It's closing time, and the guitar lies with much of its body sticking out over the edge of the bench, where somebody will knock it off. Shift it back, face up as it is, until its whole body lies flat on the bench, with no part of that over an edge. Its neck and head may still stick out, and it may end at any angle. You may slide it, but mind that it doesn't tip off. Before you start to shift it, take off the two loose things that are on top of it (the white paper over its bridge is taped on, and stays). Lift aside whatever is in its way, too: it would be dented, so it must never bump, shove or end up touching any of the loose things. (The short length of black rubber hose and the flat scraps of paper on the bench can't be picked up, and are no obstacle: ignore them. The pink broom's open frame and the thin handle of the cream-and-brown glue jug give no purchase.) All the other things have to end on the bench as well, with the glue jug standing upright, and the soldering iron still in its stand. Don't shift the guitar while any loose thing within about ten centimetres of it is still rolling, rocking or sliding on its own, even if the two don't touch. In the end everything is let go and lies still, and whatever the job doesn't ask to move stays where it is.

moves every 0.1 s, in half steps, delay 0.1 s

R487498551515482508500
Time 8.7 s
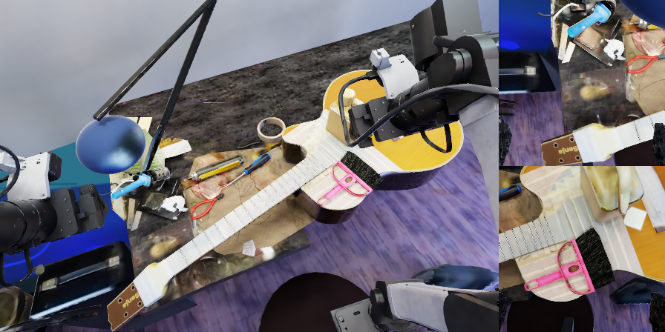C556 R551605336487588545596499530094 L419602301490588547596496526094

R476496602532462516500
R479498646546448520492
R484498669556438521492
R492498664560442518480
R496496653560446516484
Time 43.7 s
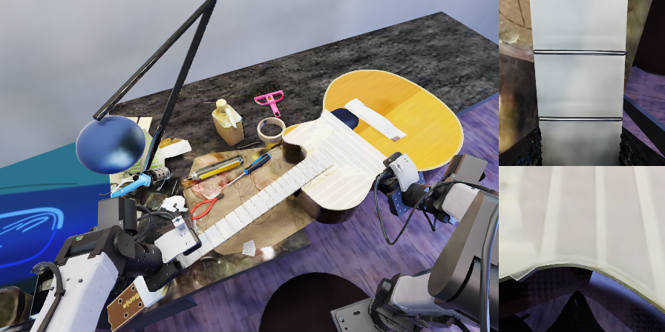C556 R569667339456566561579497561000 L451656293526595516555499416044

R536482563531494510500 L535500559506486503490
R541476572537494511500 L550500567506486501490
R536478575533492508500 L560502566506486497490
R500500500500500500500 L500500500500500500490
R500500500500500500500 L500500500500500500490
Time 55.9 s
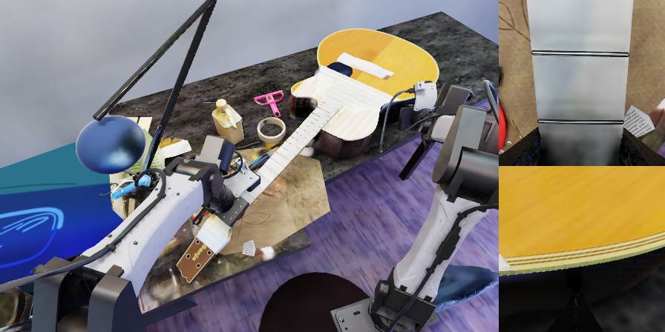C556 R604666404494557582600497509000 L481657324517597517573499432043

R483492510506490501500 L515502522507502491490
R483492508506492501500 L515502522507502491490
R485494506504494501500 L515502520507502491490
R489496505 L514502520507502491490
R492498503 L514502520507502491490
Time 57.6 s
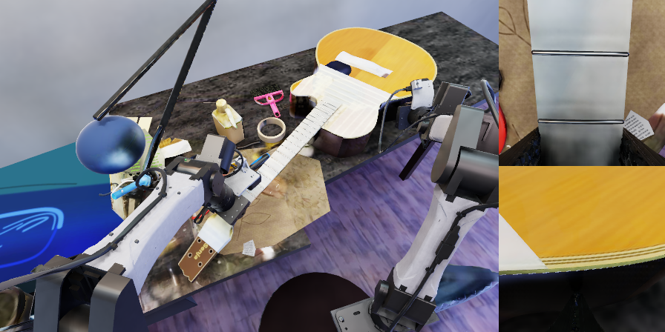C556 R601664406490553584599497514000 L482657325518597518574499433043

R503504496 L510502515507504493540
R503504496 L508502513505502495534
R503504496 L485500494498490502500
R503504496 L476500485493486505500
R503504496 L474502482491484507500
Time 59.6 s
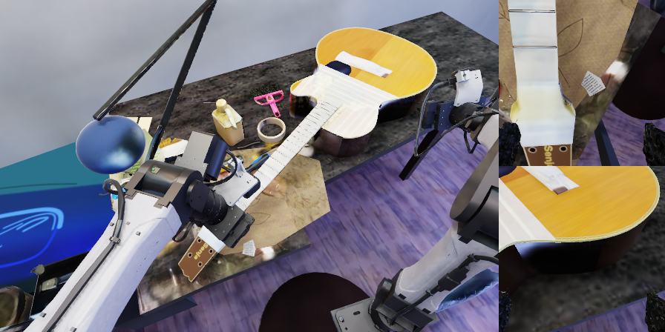C556 R608640385487550585598495518089 L483636310522596518572496431082

R524516469491510505500 L499492508
R527516467491510505500 L499492508
R524516469489510505500 L499492508
R522516471491510505500 L501492508
R513514476492506503500 L501492508
R506508485494504501500 L503492506
R502506488 L503494506
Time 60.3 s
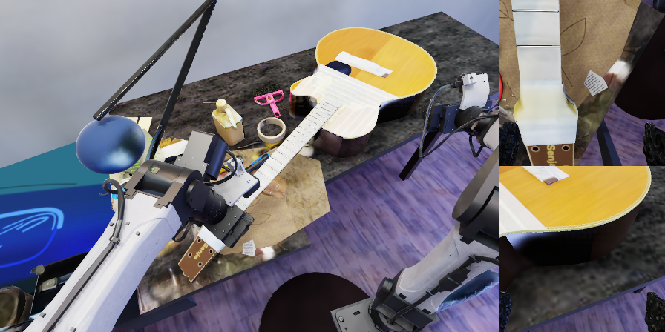C556 R611642382489553584599497515089 L483635310521596519572498431082

R499502494 L503496504
R503500496 L502498502
hold
hold
hold
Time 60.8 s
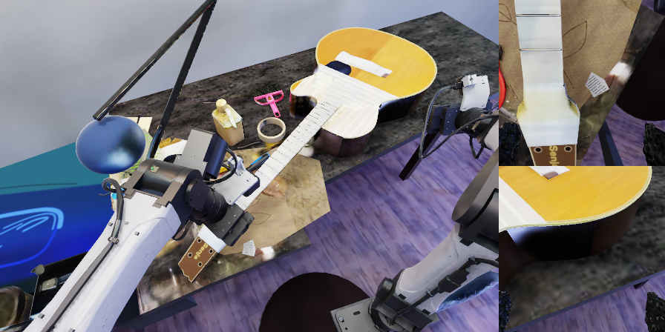C556 R611642381489554583599497514089 L483635311521596520572499431082

hold
hold
hold
hold
hold
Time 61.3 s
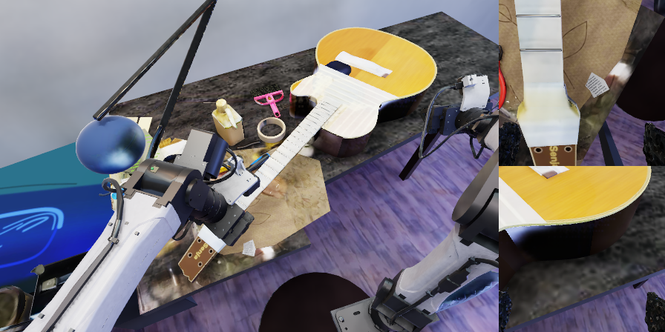C556 R611642381490554583599497514089 L483635311521596520572499431082

hold
hold
hold
hold
hold
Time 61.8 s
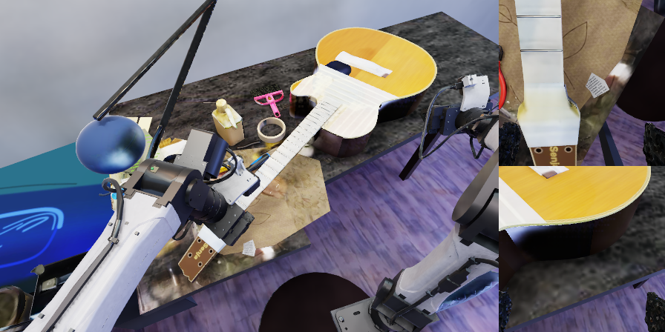C556 R611642381490554583599497514089 L483635311521596520572499431082

hold
hold
hold
hold
hold
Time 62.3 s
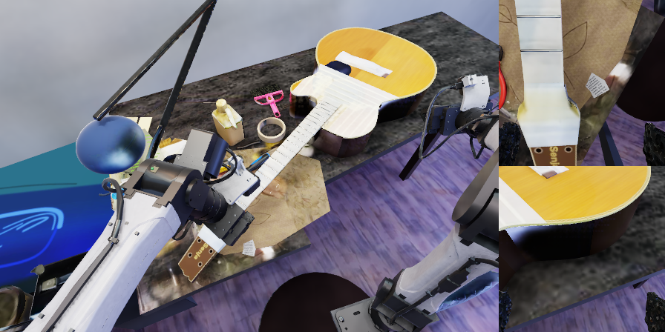C556 R611642381490554583599497514089 L483635311521596520572499431082

done
